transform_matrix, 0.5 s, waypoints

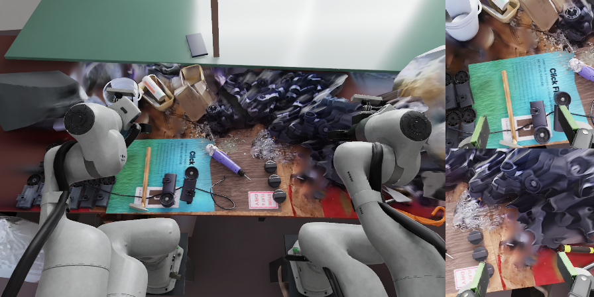R 344 -366 381, 45 0 -89, -1 -100 0, 87. L 354 367 395, 48 1 -88, 2 -100 0, 88. Camera -120 40 1146, 48 2 -88, 2 -100 -1
right matrix: 0.895 -0.015 0.446 0.344 -0.015 -1.000 -0.003 -0.366 0.446 -0.004 -0.895 0.381; gripper: 0.087
left matrix: 0.878 0.022 0.479 0.354 0.017 -1.000 0.014 0.367 0.479 -0.004 -0.878 0.395; gripper: 0.088

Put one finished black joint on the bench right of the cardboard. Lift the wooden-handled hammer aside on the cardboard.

right matrix: 0.922 -0.022 0.386 0.338 -0.022 -1.000 -0.004 -0.304 0.386 -0.005 -0.923 0.354
left matrix: 0.917 0.032 0.397 0.344 0.029 -0.999 0.015 0.377 0.398 -0.002 -0.918 0.342; gripper: 0.080
